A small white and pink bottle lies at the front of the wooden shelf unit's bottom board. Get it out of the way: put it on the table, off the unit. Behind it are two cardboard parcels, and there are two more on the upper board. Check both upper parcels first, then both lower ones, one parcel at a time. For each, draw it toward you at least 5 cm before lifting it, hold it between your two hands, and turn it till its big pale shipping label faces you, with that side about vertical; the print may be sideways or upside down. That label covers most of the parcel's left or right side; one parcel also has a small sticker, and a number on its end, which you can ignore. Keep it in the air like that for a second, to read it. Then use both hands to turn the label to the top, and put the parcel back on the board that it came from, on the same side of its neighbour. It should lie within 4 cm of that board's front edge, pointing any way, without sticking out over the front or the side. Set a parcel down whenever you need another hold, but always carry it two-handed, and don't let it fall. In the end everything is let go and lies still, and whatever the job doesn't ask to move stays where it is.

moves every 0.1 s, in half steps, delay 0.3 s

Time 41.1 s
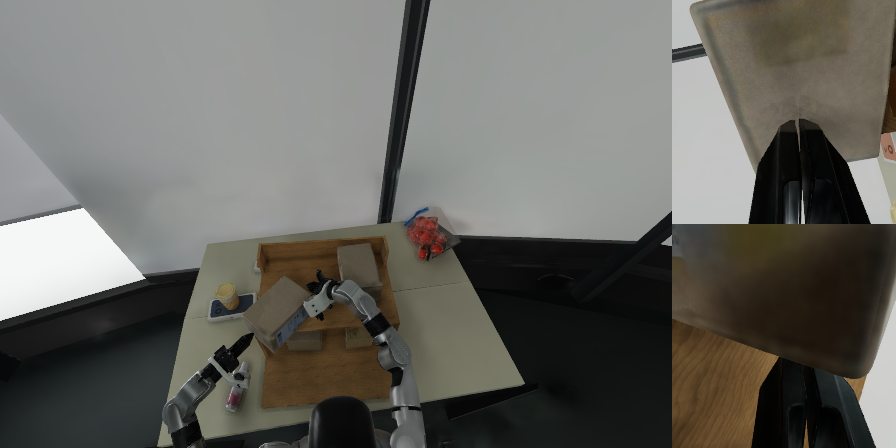C546 R473694371430556545456417534000e533685315 L441694332561508579482598505000e421709261

R481500485501490512500 L505500516508498502500
R461500472501480524500 L511500533514498507500
R454498464501476520500 L513506527516500509500
R458494464501480512500 L512512511510502508500
R450492454504476506500 L514512499510504508500
R440490445506472506500 L516510497510506510500
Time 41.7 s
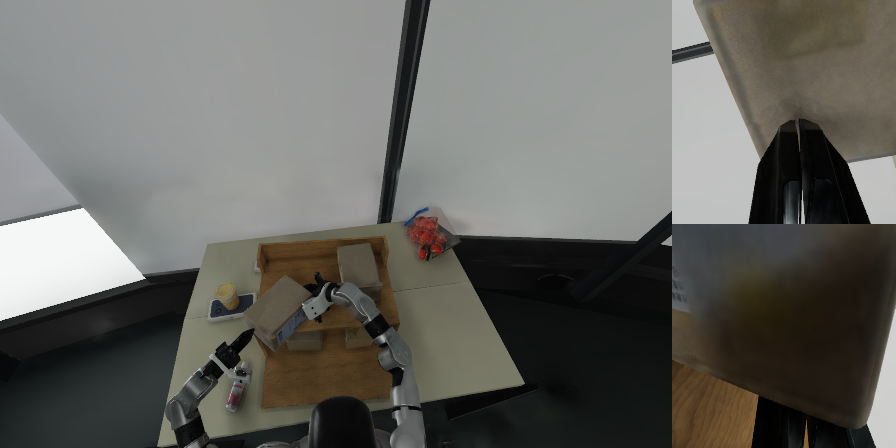C546 R470694370424549542462413532000e534687315 L442693335559502581480597512000e422711264

R449492436502470508500 L514512497510504504500
R455494424500468510500 L510516496510504498500
R468482408497466516500 L508506498514502493500
R480468403495464520500 L510496502516500491500
R488450403493464526500 L514478511517502489500
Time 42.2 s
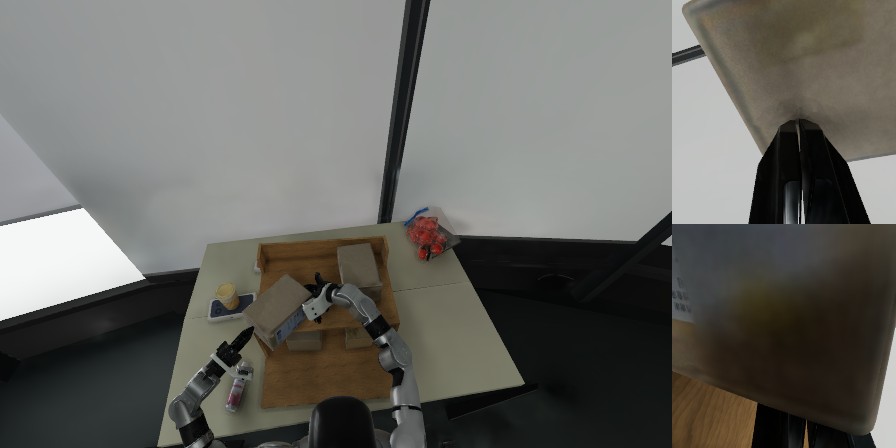C546 R469694368421547540464412531000e536689315 L441693336557494582481596521000e424715266

R494434414493466532500 L521458515517504489500
R491436424495470530500 L525458515512506493500
R489446431497472526500 L529472513506508496500
R482462445501478516500 L532490505504510502500
R478474455504480510500 L534500500502512506500
